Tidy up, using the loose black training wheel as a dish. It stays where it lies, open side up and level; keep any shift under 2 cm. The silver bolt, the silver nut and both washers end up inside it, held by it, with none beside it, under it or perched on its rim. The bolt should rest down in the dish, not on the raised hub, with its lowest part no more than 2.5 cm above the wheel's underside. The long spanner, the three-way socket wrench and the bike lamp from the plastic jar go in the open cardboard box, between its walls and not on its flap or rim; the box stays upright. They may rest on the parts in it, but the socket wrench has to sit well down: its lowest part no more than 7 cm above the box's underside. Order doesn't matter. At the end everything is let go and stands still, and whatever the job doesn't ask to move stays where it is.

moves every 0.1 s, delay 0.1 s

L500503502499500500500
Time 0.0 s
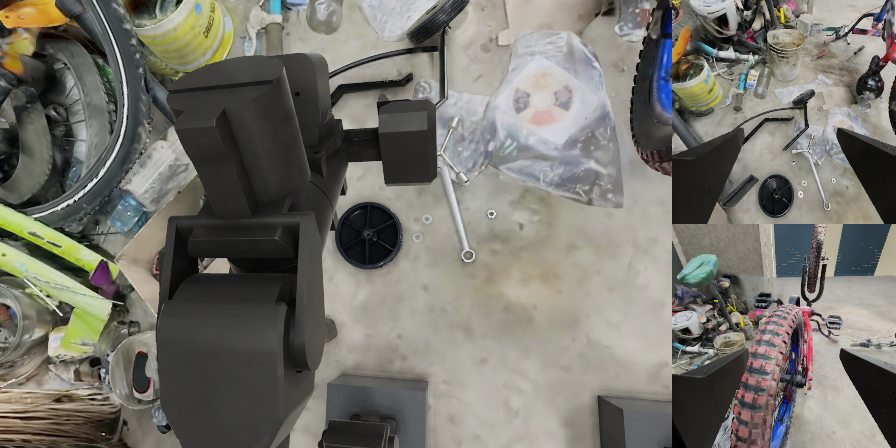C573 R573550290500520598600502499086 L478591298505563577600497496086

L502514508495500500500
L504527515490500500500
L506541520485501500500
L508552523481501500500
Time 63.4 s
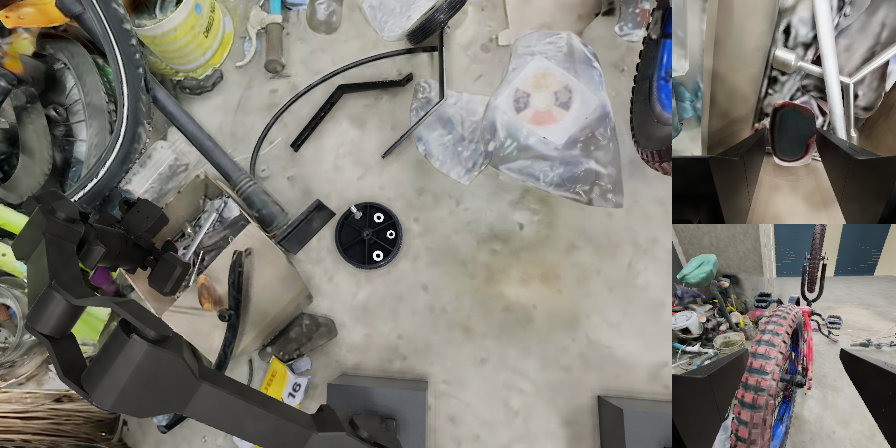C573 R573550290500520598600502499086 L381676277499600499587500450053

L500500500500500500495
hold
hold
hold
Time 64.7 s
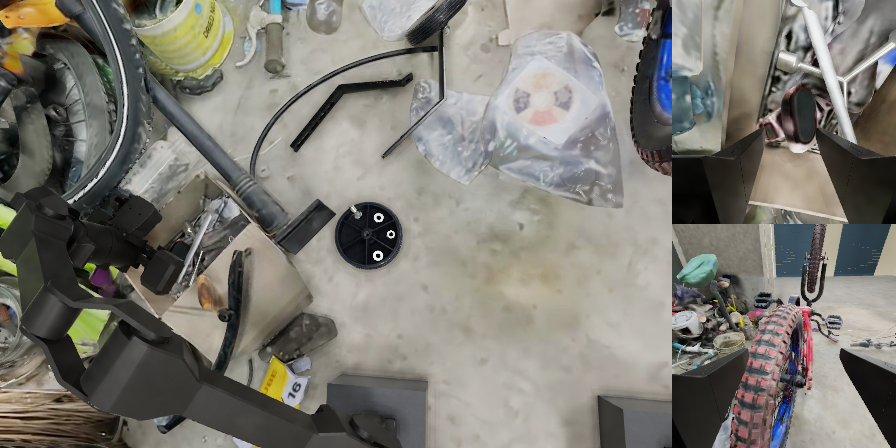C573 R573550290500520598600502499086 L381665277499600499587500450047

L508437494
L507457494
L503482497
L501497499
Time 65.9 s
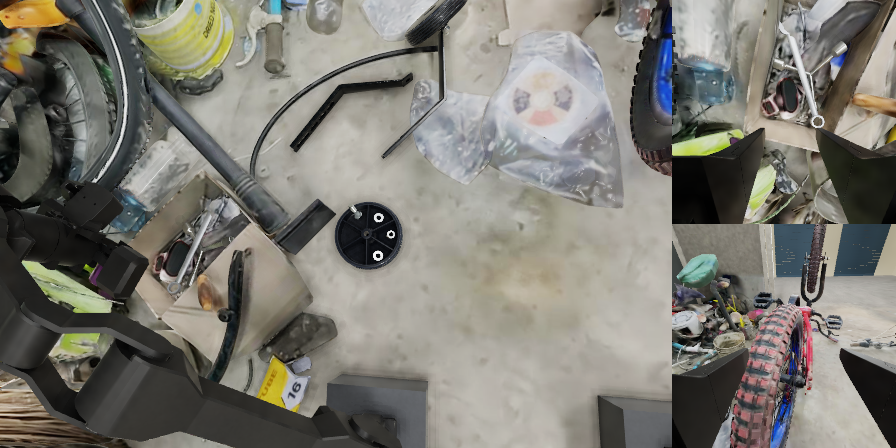C573 R573550290500520598600502499086 L383647275499600499587500451047

hold
hold
hold
hold
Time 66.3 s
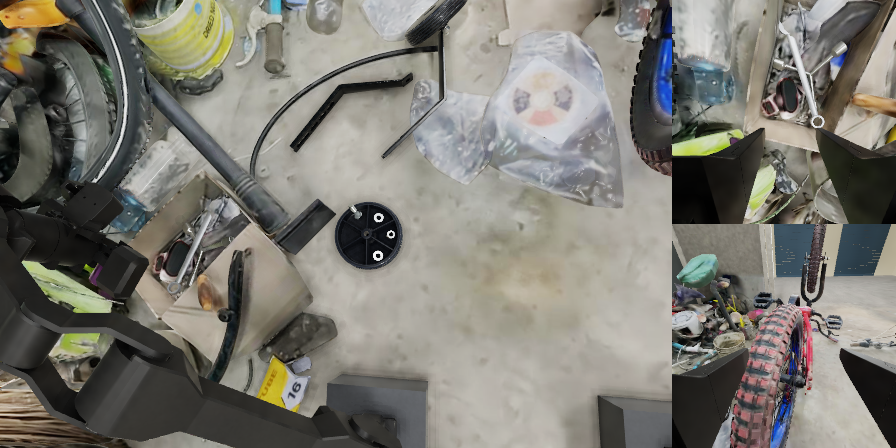C573 R573550290500520598600502499086 L383647275499600499587500451047

hold
hold
hold
hold
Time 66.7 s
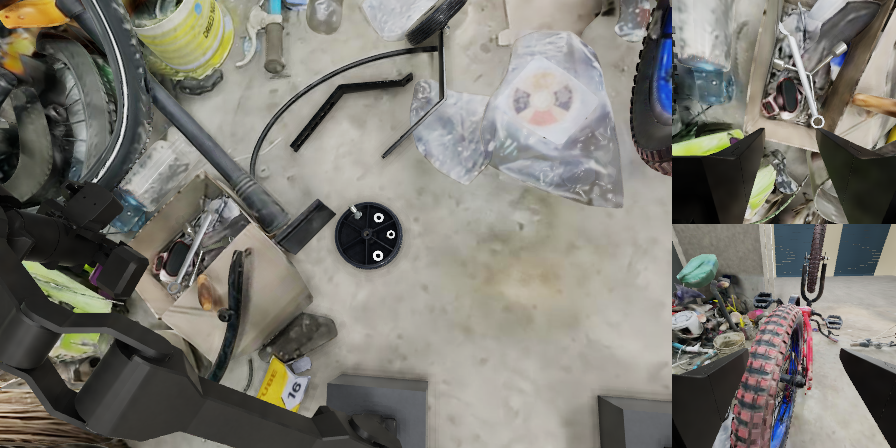C573 R573550290500520598600502499086 L383647275499600499587500451047

done
